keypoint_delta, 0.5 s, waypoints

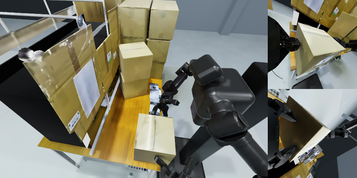R 182 861 480, -45 31 -83, -70 -71 12, 103. L 146 840 220, -44 55 71, 69 71 -12, 0. Camera 1041, 0 72 70, 100 -1 0

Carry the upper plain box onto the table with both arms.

R513492534499499500500499500 L502491476499498500499498500
